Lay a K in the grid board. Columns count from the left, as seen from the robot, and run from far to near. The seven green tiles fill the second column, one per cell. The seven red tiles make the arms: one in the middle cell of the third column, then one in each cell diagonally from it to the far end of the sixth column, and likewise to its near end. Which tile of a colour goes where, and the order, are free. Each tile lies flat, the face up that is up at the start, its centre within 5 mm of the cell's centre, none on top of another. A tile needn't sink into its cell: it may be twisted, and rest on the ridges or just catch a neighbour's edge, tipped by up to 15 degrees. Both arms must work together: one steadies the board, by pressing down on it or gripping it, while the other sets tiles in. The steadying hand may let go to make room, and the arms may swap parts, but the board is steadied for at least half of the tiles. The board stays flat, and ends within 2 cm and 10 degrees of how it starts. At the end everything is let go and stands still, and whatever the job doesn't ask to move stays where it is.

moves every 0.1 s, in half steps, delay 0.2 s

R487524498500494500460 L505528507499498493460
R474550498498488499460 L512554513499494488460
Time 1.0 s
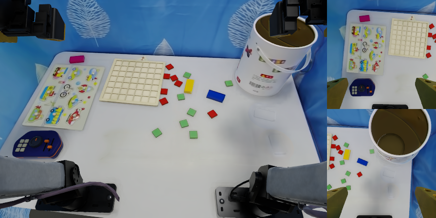C556 R566566340502588547600499497094 L427566340501590544600499501094

R462566494497484501466 L518574513498492481460
R457566492498480499484 L522572509500492478460
R458564490501480498493 L527566509504492475464
R457564492501480498500 L529564510505492476483
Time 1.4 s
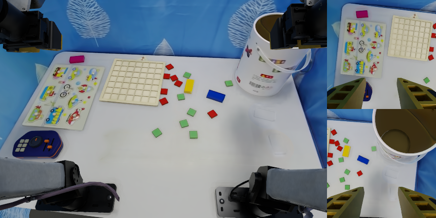C556 R562577340499590544600500503039 L427579344504591542600494504023

R457564492500480500500 L529566510505492473500
R457566492500480500500 L529568510505492473500
R457566492500478500500 L529568510505492473500
R457566492500478500500 L529566510505492473500
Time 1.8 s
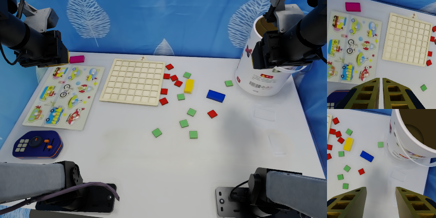C556 R555589339495590543599500513039 L430592347512589544598483509003

R457566492500478500500 L528564512506492474500
R455566491500478500500 L528566512505492473500
R455566491500478500500 L529570510505490473500
R455566491500478500500 L529574510503490472500
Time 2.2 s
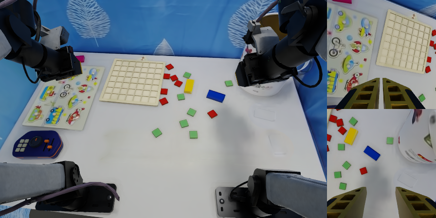C556 R549602339491591541597500523039 L433605350519586548595472512003

R457566492498478499500 L529580510501492471500
R457568492498480499500 L527582509499492470500
R459572493498480499500 L524568505499494475500
R461576489496480500500 L524554501497494479500
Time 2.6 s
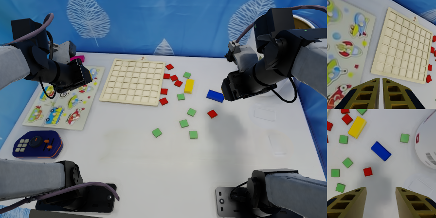C556 R542613338487591540594499534039 L436617353525581553591461516003

R474552489494486499500 L518530500499498484500
R478538491496488500500 L515526501500498487500
R479532496500488500500 L514530503503498486500
R478538495498488499500 L515534501500498487500
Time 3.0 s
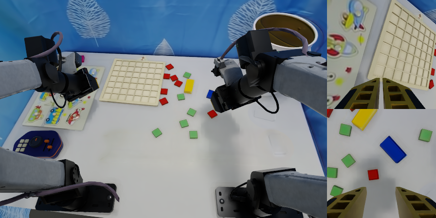C556 R537622337484592537592499540039 L437624354529579554588455518003

R478540491496488498500 L515534496497498487500
R483528494498490499500 L513520497498500490500
R488522494498492499500 L510514498500500491500
R488522496500492500500 L509514500500500491500
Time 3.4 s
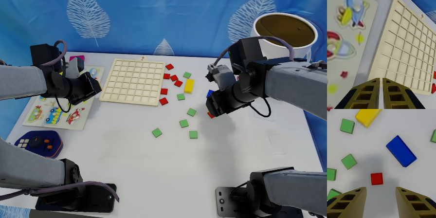C556 R534628337483592536590499545039 L438629355531577555585452520003

R487524495500492500500 L510518498500500491500
R488524494498492499500 L511520496500500491500
R489520495498492499500 L509518496499500493500
R491520495498492499500 L509518496499502493500
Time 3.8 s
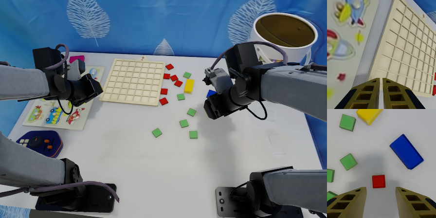C556 R533631337482592536589499546039 L439631355532576557584450520003

R494520495500494500500 L508512497498502495500
R494522495 L509508496
R494516495 L508504497
R494510495 L506502496
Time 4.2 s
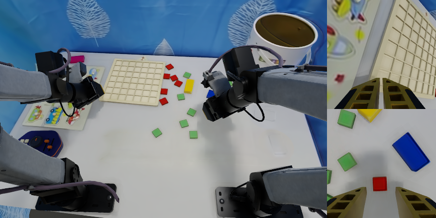C556 R533633337482592536588499547039 L439633355533576556584449520003

R494506495 L506502496
R493504496 L506502496
R493504496 L505502498
R493504496 L505502498
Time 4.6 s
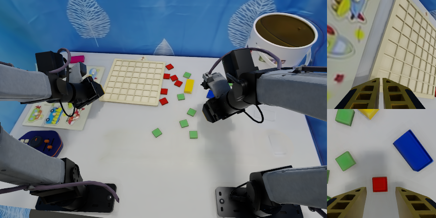C556 R533634337482592535588499547039 L439633355533576556583449520003

R495504497
R496502498
hold
hold
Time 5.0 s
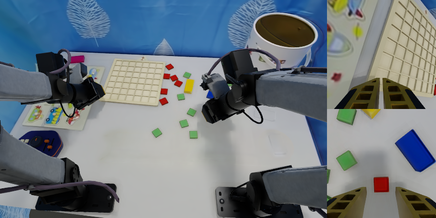C556 R532634336482592535587499549039 L440634355535576555583448520003

R498508499 L499508502
R498514499 L499514502
R499516497 L499520497
R500516496 L500520496
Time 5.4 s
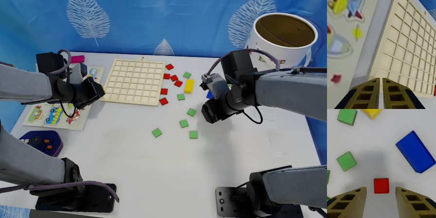C556 R532635337481592536587499549039 L440634355534575556583448519003

R501510498 L501514498
R501512498 L501508498
R500514500 L500508496
R501512498 L498508495
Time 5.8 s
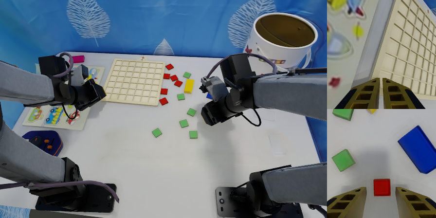C556 R532638336481592535587499549039 L440636356535575557583447519002

R499506497 L498508495
R500502500 L498508495
L500508496
L500508496
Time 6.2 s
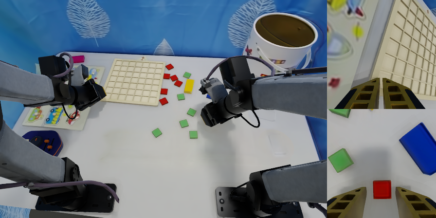C556 R532639336481592535587499549039 L440636356535575557583447519002

L498508495
L498508495
L498508495
L500508496
R501500498497500501477 L500508496
R501502498497500501477 L498508495
R500480500508500502489 L498508495
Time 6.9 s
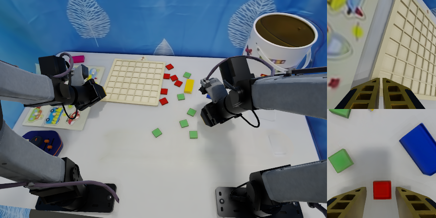C556 R532639336481592535587499549027 L440636356535575557583447519002

R499458502518500505494 L498508495
R496426521530500506494 L498508495
R493402541538500508494 L498508495
R469428549524508505504 L500508496
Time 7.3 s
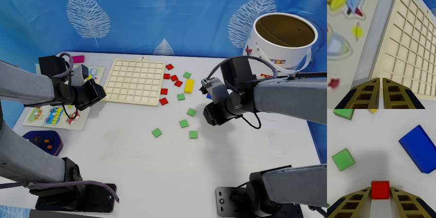C556 R532635337480589542587497549023 L440636356535575557583447519002

R447456556513514502500 L500508496
R432472564504524500500 L498508495
R437478567503532499500 L498508495
R440476570504538500500 L498508495
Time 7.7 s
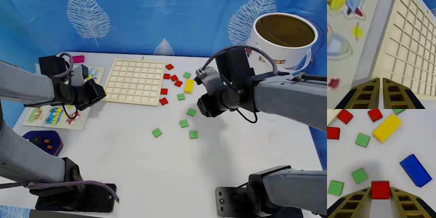C556 R523630342478586546586496550023 L440636356535575557583447519002

R441474573507540499500 L498508495
R439476572504540500500 L498508495
R439478572504538500500 L500508496
R438478570504538500500 L500508496
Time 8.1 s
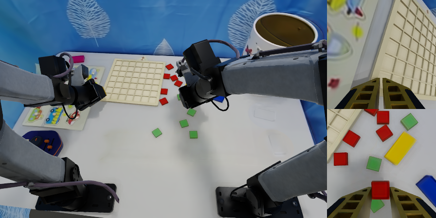C556 R511631350484588545592496540023 L440636356535575557583447519002

R437478567504538500500 L498508495
R435478566504536500500 L498508495
R434478568506536501500 L498508495
R433478567505536503500 L498508495
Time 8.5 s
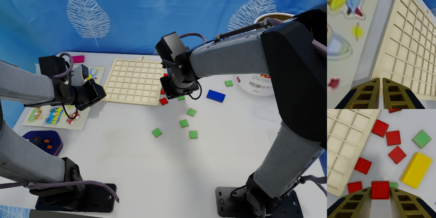C556 R500632357492590542596496527023 L440636356535575557583447519002

R431478566505536503500 L498508495
R431478566505536503500 L500508496
R428480567507534504500 L500508496
R428480567507534504500 L498508495
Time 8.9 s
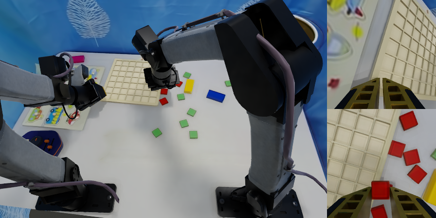C556 R488633365498592539599496515023 L440636356535575557583447519002

R429482565507534504500 L498508495
R437482558507530504500 L498508495
R447482552509528505500 L498508495
R457480545510524503500 L498508495
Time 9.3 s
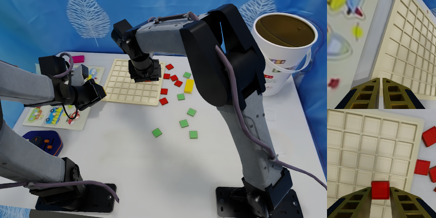C556 R476634373503593537600496502023 L440636356535575557583447519002

R463480542510522503500 L498508495
R478480531511516501500 L498508495
R481482529509514500500 L498508495
R483482525507514499500 L500508496
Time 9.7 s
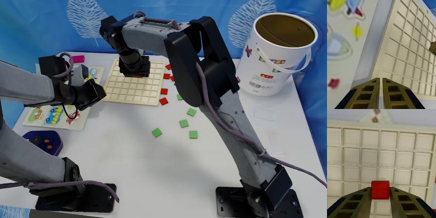C556 R470634377504593536600498494023 L440636356535575557583447519002

R485482526509512500500 L500508496
R487486522510510498500 L498508495
R488486519510510498500 L498508495
R491490518510508498500 L498508495
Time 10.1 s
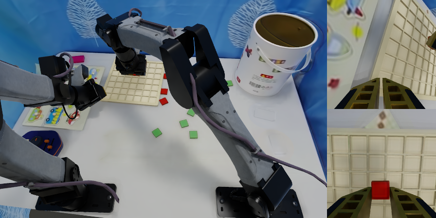C556 R467634379505594534599498490023 L440636356535575557583447519002

R497496514510506498500 L498508495
R502498514508506497500 L498508495
R503502513508506497500 L498508495
R505502512509506496500 L498508495
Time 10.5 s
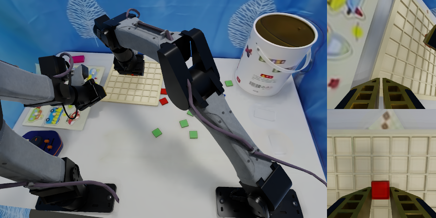C556 R466635380505593535599499489023 L440636356535575557583447519002

R506502510507506495500 L500508496
R508502506505504494500 L500508496
R508502506505504494500 L498508495
R508502506505504494500 L498508495
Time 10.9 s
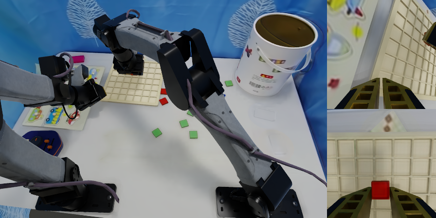C556 R465635381504593536599500489023 L440636356535575557583447519002

R508502506505504494500 L498508495
R507502504504504496500 L498508495
R505500503 L498508495
L500508496
L500508496
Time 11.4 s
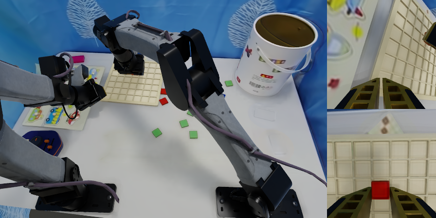C556 R466636381507592538599498487023 L440636356535575557583447519002

L498508495
L498508495
L498508495
L498508495
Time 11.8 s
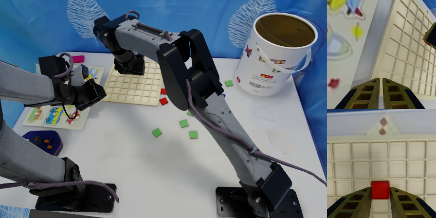C556 R467636381507592538599497487023 L440636356535575557583447519002

L498508495
L498508495
R497496501500500500526 L498508495
R497496501500500500526 L500508496
R496466503504500504515 L500508496
R496434504509500509500 L498508495
